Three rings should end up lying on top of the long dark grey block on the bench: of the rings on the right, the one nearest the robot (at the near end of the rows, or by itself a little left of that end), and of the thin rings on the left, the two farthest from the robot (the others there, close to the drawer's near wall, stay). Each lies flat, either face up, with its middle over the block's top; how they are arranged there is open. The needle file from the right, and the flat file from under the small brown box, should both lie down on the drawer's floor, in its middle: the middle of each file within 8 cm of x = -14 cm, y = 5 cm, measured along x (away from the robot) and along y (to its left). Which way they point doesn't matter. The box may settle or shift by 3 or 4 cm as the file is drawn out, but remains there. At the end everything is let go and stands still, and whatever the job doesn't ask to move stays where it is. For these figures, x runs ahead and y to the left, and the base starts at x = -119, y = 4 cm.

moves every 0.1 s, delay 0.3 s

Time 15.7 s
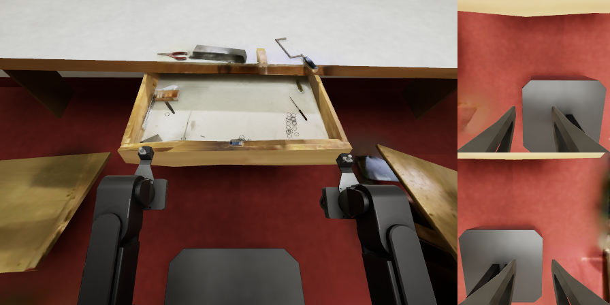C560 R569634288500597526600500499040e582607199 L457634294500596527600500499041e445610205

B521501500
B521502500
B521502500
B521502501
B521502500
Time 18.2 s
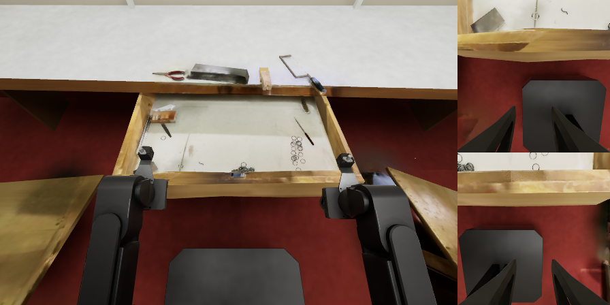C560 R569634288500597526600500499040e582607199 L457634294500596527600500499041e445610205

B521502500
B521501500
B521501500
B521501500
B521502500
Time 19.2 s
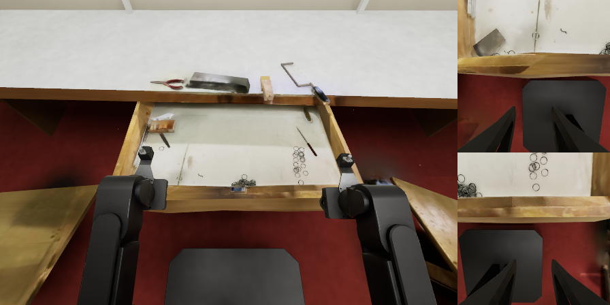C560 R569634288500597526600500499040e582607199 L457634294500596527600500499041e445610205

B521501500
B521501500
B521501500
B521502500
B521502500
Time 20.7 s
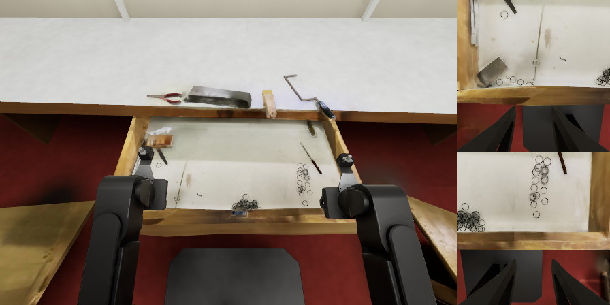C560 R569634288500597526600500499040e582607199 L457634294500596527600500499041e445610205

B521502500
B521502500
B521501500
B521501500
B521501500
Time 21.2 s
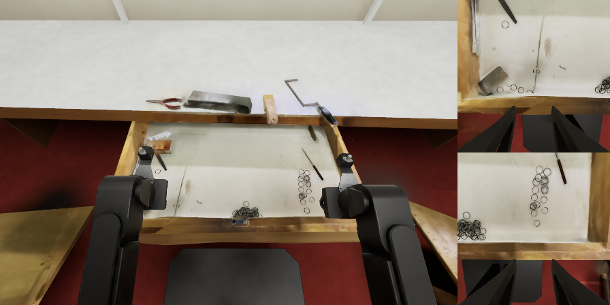C560 R569634288500597526600500499040e582607199 L457634294500596527600500499041e445610205

B521502500
B521502500
B521502500
B521502500
B521501500
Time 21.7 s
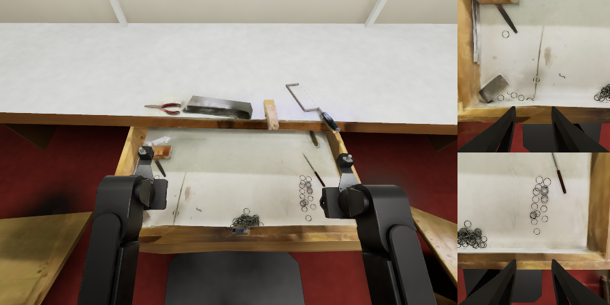C560 R569634288500597526600500499040e582607199 L457634294500596527600500499041e445610205

B521501500
B521501500
B521502500
B521502500
B521502500
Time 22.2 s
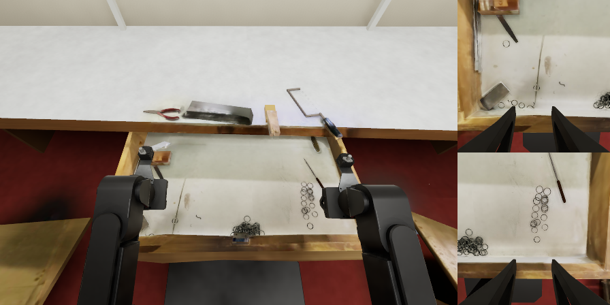C560 R569634288500597526600500499040e582607199 L457634294500596527600500499041e445610205

B521502500
B521502500
B521502500
B521502500
B516501500
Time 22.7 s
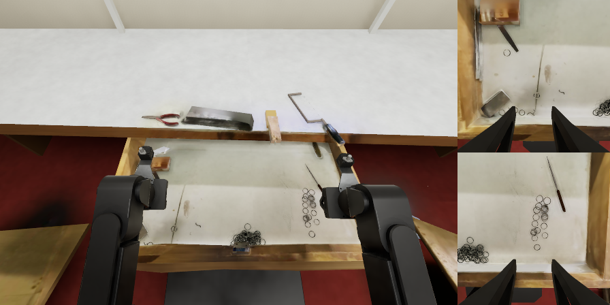C560 R569634288500597526600500499040e582607199 L457634294500596527600500499041e445610205

B511501500
B507501500
hold
hold
hold
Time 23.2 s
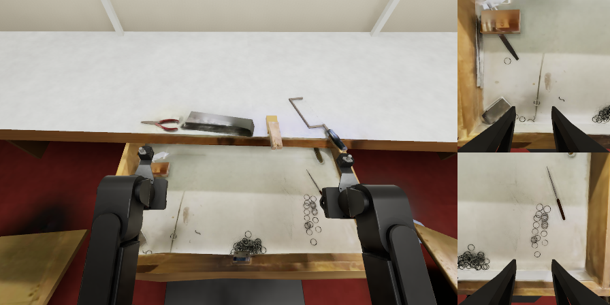C560 R569634288500597526600500499040e582607199 L457634294500596527600500499041e445610205

hold
R501508494497500500500
R502518488494500500500
R503532477490501500500
R505542470486501500500
R505550464484501500500e509492487 Le493498501
R505554464483501500500e510493491 Le493498501
R507554466486499499500
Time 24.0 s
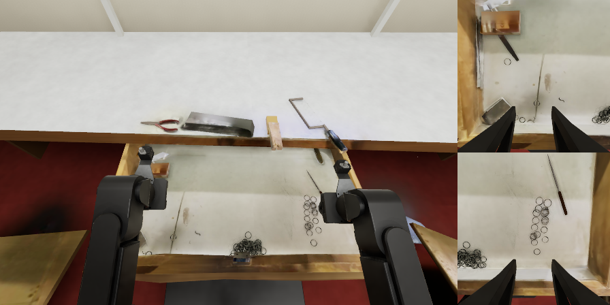C560 R570643282500599517600500498040e582606197 L457634294500596527600500499041e445610205

R505552473490500499500 L498499500
R503544479493500499500 L498499500
R502537484495500500500
R501528488497500500500 L498499500
R501524491
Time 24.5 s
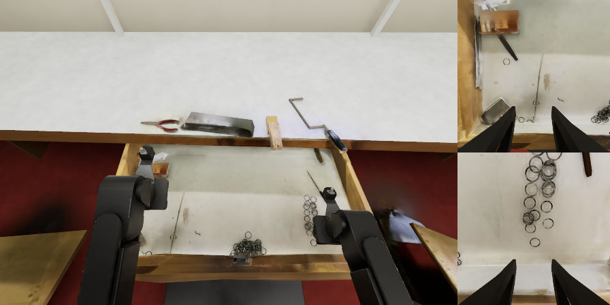C560 R572666272500600502600500497040e584605194 L458634293500596526600500499041e444609205

R500514494
R499506495e504498502
R499501498e504498501
hold
R503500499
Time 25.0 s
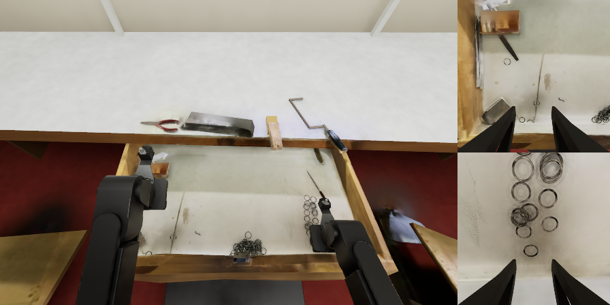C560 R573675269501600500600499497040e584605194 L457634293500596526600500499041e443609205

R503501499
R503500499
R502500499
hold
hold
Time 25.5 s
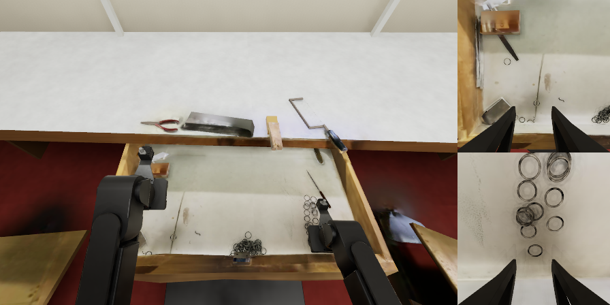C560 R572675269500600499600500497040e584605194 L457634293500596526600500500041e443609205

hold
R500503500
R500507501
R500509501
R499508503
R498507502
R498506501
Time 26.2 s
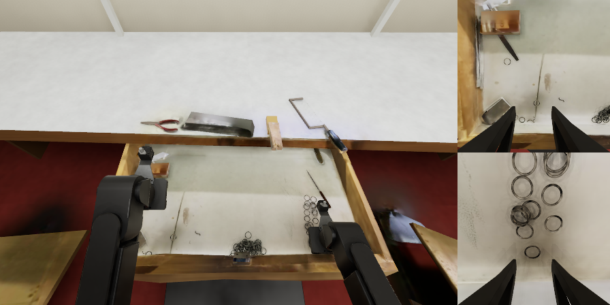C560 R573677268501600499600499497040e584605194 L457634293500596526600500500041e443609205

R498505501
R497505501
R497503501
R497502501
R497502501
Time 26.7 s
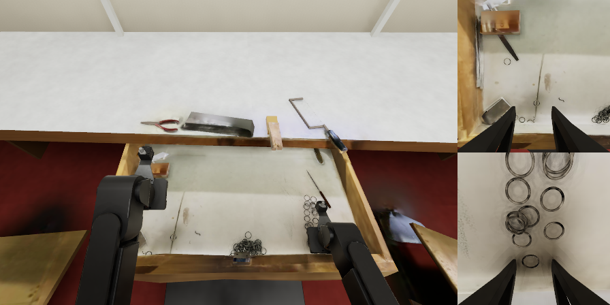C560 R573680268501600499600499497040e584605196 L457634293500596526600500500041e443609205

R497502501
R497502501
R497502501
R497502501
R497502501
R497502501
R497502501
R497502501
R497502501
R497502501
R497502501500500501471
R497502501500500501471
R500502500499501500483
R500502499499501499494
R500502499499501500494
R501502499500501500494
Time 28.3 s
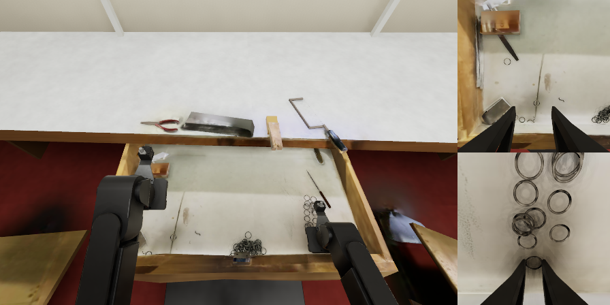C560 R572680269500600500600500498018e584605196 L457634293500596526600500500041e443609205

R501502499500501500504
R501502499
R501502499
R501502499
hold
R501502499
R501502499
R501502499
R501502499
hold
R501502499
R501502499
R501502499
R500488500
R499474502500500500500
R491454515504497500500
R486443524506496500500
R479439532508494501500
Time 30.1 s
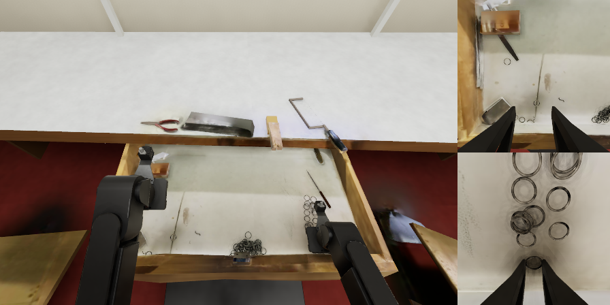C560 R572679268500600498600500498018e584605196 L457634293500596526600500500041e443609205

R472439539509493502500
R465445552510493502500
R458453558511494502500e553495585
R454464557509492501500
R467469553507487495500
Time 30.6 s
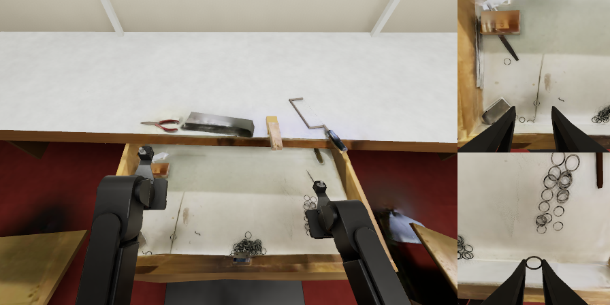C560 R565656279500600501600500505018e586605204 L457634293500596526600500500041e443609205

R462471556507488497500
R450475552506490501500
R451478548505492502500
R452479548504493502500
R453477552505494502500e467482558
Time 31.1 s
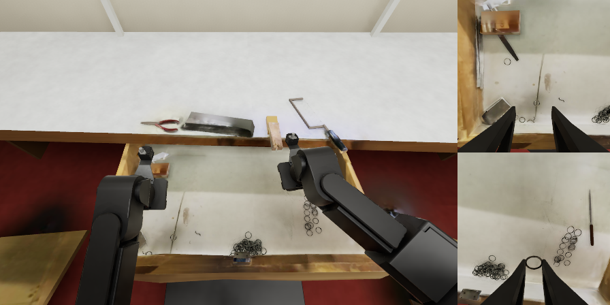C560 R546640307498599514599500515018e603598249 L457634293500596526600500500041e443609205

R454478553505493501500e466478556
R458484556506492500500
R459491557505493502500
R466500549504494501500
R474503545504495500500e473478530
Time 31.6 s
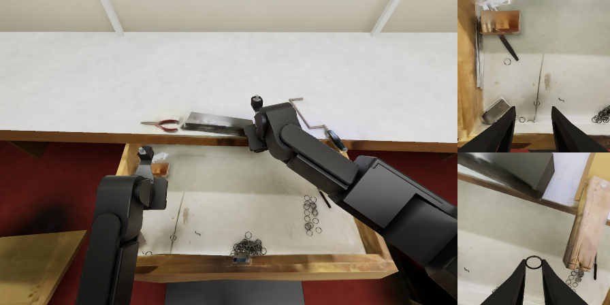C560 R525630332494597522596500526018e589591276 L457634293500596526600500500041e443609205

R484509532502497500500e481482522
R491512524502498498500
R492518511
R492521504
R493513500
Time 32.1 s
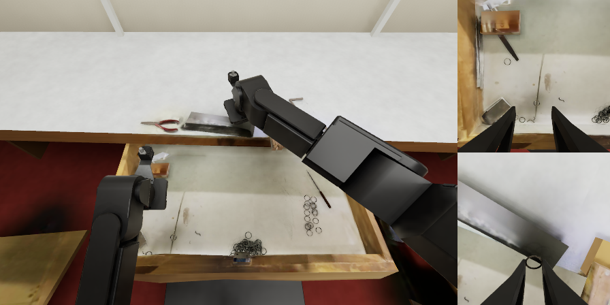C560 R513631355490595529594499535018e577583290 L457634293500596526600500500041e443609205

R493505497
R491498497
R490497497
R490497497
R492497497
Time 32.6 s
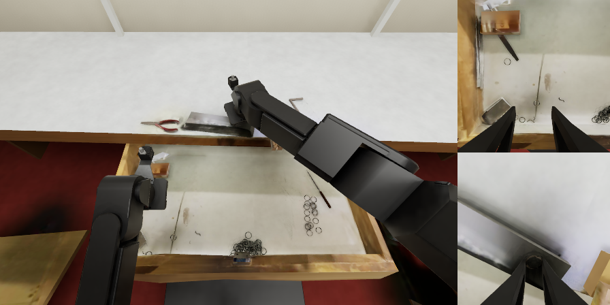C560 R514638358492595529594498535018e573583291 L457634293500596526600500500041e443609205

R495498498
R498498499
R498498499
R499498499
R499499500
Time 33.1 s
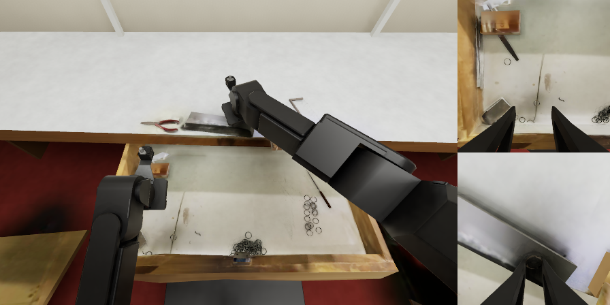C560 R511637357490595529593499536018e573583291 L457634293500596526600500500041e443609205

hold
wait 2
R500500500500500500514
R500499500500500500514
R501499500499500500510
hold
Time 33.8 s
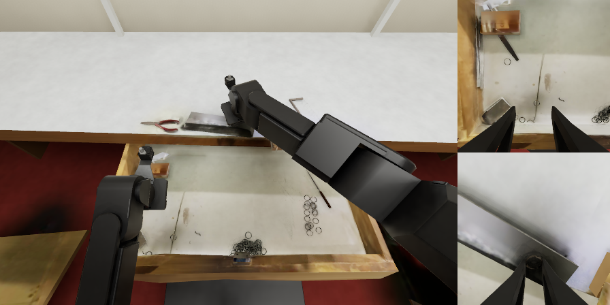C560 R511637357490595529593499536020e573583291 L457634293500596526600500500041e443609205

hold
hold
R503488494
R504476487
R514470471
R530477457
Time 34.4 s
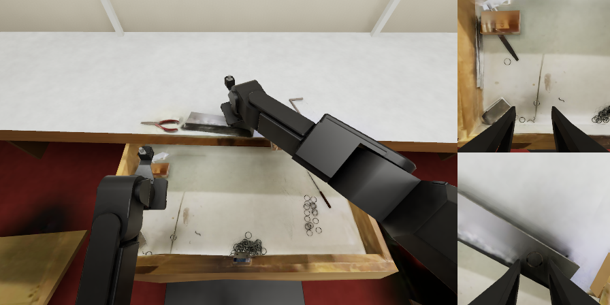C560 R511637356490596526593500536031e575584290 L457634293500596526600500500041e443609205

R542489444
R542491441500499500500e558502470
R542490442e558495471
R544491443500497500500
R550501447
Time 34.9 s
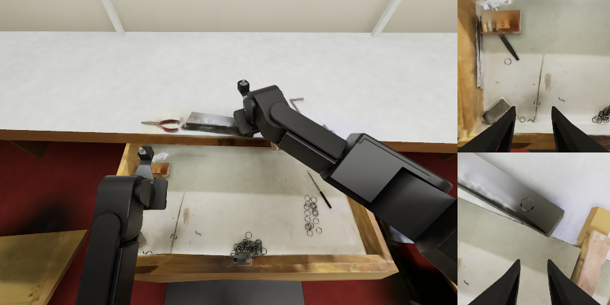C560 R524628336491596527594500534031e591586280 L457634293500596526600500500041e443609205

R554510450
R560519461498500499500e555480457
R563522469e551475459
R565526476
R564532472498502499500
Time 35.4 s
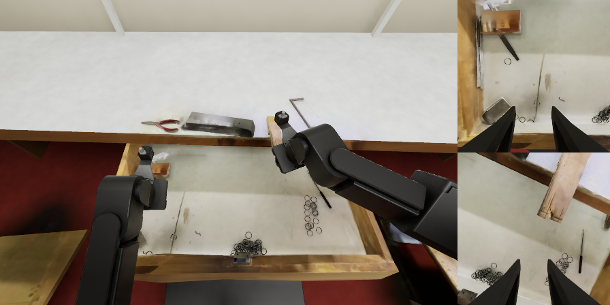C560 R547632312489596525593502536031e616582262 L457634293500596526600500500041e443609205

R566533475497502498500
R571533479497503496500
R564541490498503496500
R555550498498502496500
R537551511498503497500
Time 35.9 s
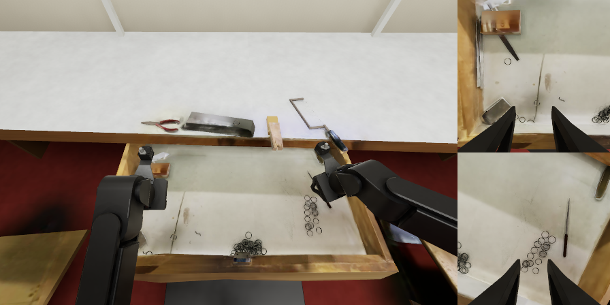C560 R571644302487596525593502537031e632573247 L457634293500596526600500500041e443609205

R521549517498503497500e481523508
R505538517e480524509
R503526517
R508518514
R510518511
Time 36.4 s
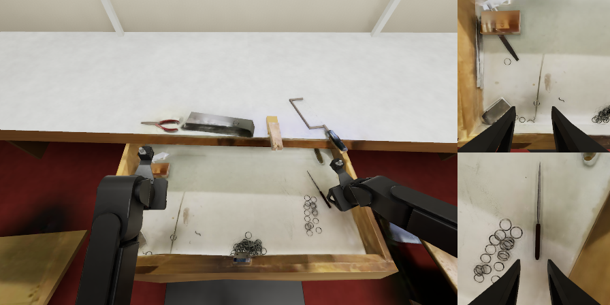C560 R587669303490597522593501536031e632574244 L457634293500596526600500500041e443609205

R505512506
R500504503
R502498503
R503497504
R503497504
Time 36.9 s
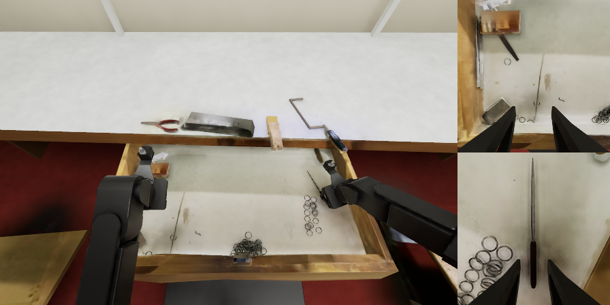C560 R588677306491597523594501535031e627580247 L457634293500596526600500500041e443609205

R503497504
R503497503
R502498502
R501498501
hold
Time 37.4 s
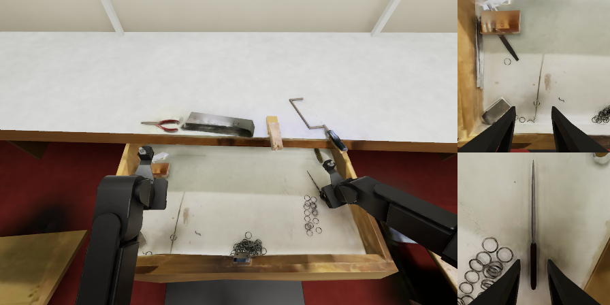C560 R589676307491597523594500535031e627580247 L457634293500596526600500500041e443609205

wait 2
R499503501
R498508502
R499509502
R495508501
R495505501
R497504501
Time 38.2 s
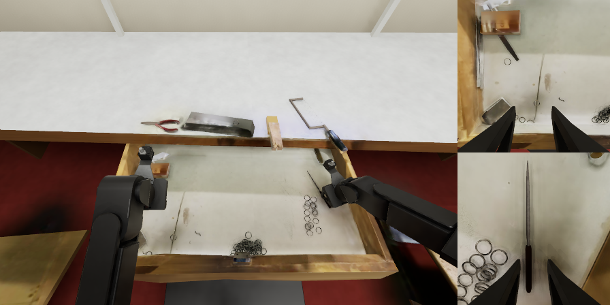C560 R590678308492597524594499535031e627580248 L457634293500596526600500500041e443609205

R498502501
R496501500
R496500499500500501469
R496500500500500501469
R496500499500500501482
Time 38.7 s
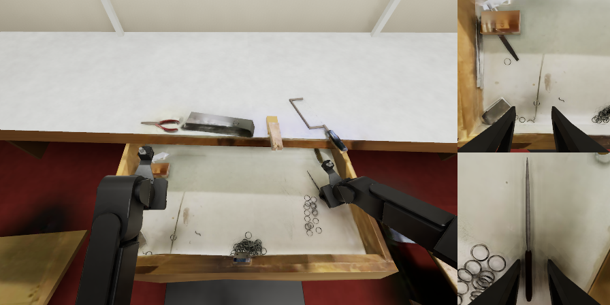C560 R590680308492597523594499535031e625581249 L457634293500596526600500500041e443609205

R497500499500501501494
R497500499500501501494
R497500499500500501494
R498500499
hold
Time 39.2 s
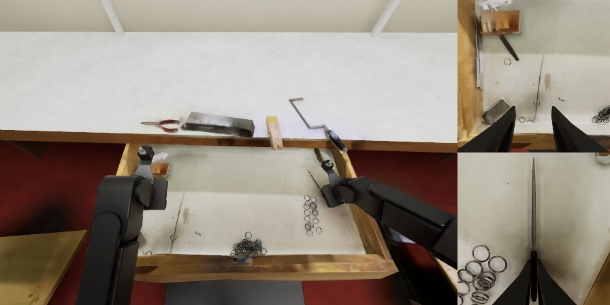C560 R589680308492597524594499535007e625581249 L457634293500596526600500500041e443609205

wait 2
R499490498
R499480495
R489473493501500500494
R486475490501501499494
R467480488500502500494
R451483488500502501494
R434489491501503503494
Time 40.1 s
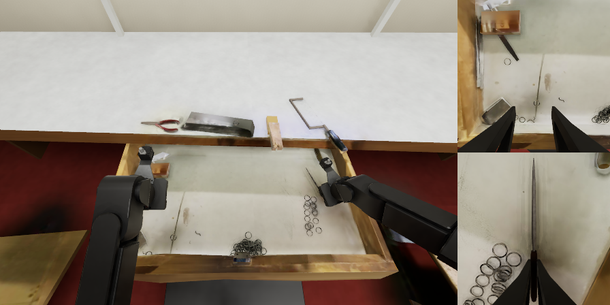C560 R585674307492597524594500533007e625581247 L457634293500596526600500500041e443609205

R425494492501504503494
R427497491500504502494
R431498492500504502494e453533500
R436498494500505501494e451529500
R439500492499507502494
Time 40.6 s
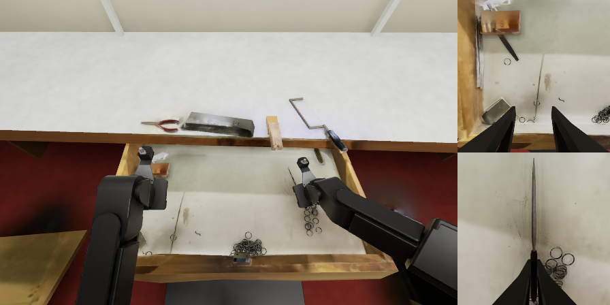C560 R557669304496597525597498523007e613592248 L457634293500596527600500500041e443609205

R453503495499505500494
R464507495499504499494
R479510497500502498494
R485511498
R492512498
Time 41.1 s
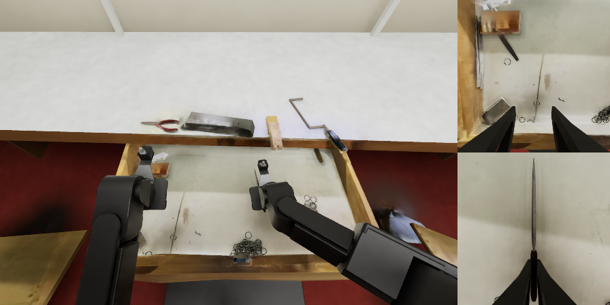C560 R530669302495597526599501514007e592604249 L457634293500596527600500500041e443609205

R492513498
R491513498
R492514498
R498512498
R503509498
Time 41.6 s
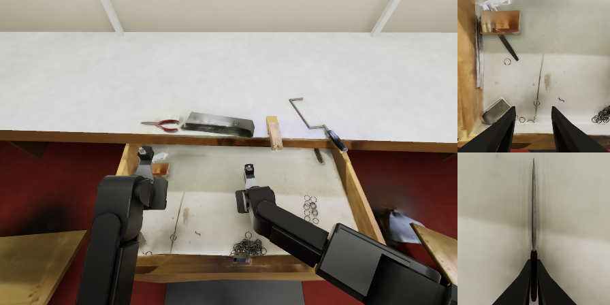C560 R521674301496597526599501513007e582607250 L457634293500596527600500500041e443609205

R506505499499501499518
R505502500499501499518
R503500500500500500515
R503500500
R505500500
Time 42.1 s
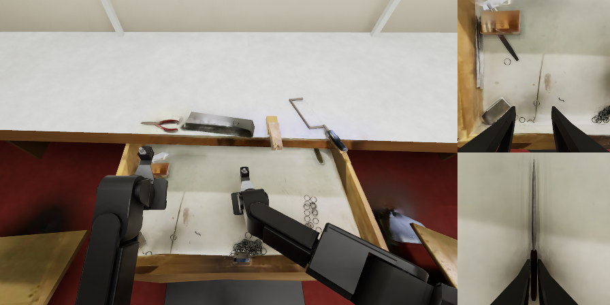C560 R519678301497597526599500513015e579608250 L457634293500596527600500500041e443609205

R505499500
R505499500
R503499501
R503499500
R503499500
R503499500
R502500500
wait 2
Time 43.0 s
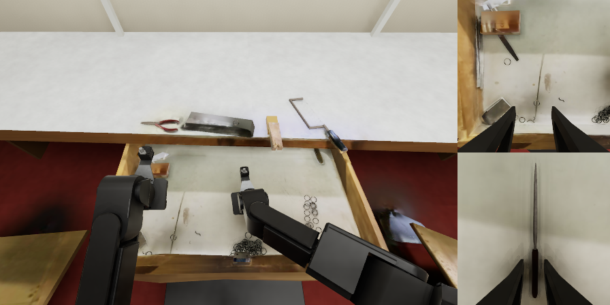C560 R519678301497597526599500513023e579607250 L457634293500596527600500500041e442609206

hold
R501487497 L494509504497505500500
R503474495 L488518508494509501500
R515463494503501500513 L475529514491511504500
R526460489503503500513 L475534516490513502500
R542464484503505501526 L472538516489513503500e457488532
R550468482503505501520 L472539514489514504500e457485535
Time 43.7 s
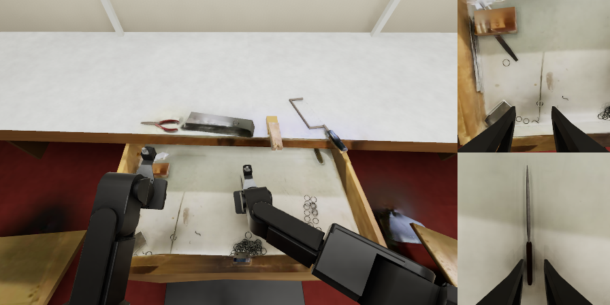C560 R522671300498597525599499510028e585606248 L455640296503598520599500488041e436608210

R552472482503506501517 L473540513488515505500
R548472487504505500507e541484470 L476540513488514503500
R535476489503504501500 L482543511492508501500
R527481491502504501500 L483545507495502501500e489492524
R513489496 L488540499496500502500e493494516
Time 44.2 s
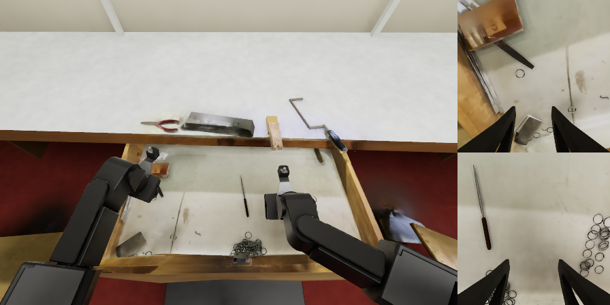C560 R545658293502596528600498501057e603601241 L444655303502600506593500464041e420604224

R504494499 L491532497496500502500
R497498499 L496524499
R497499499 L499521500
R497499499 L501513499
R497499499 L504506499
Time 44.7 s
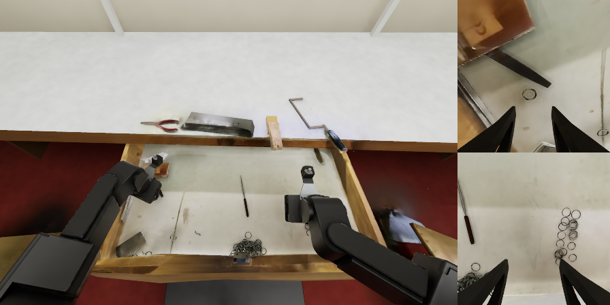C560 R555652290503595531600498497059e612597234 L438673306501600501592499460041e416602233

R497499499 L506501501
L506500502
L506500502
L506500502
L504500502
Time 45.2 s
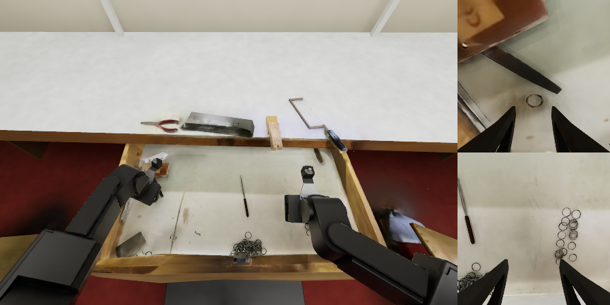C560 R555652290503595530600498497059e612597234 L437677306500600500592500460041e417601235

hold
hold
hold
hold
L498501500
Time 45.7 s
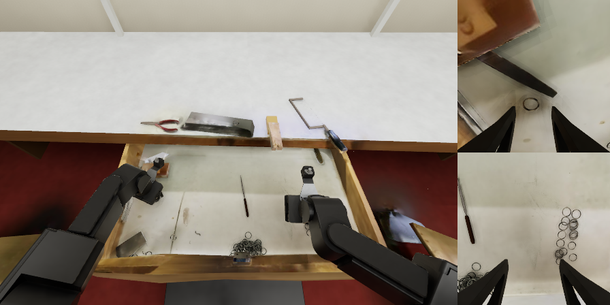C560 R555652290503595530600498497059e612597234 L438677306501600500592499460041e417602235

L496503500
L496505499
L497505499
L498505499
L499504500
L500502500
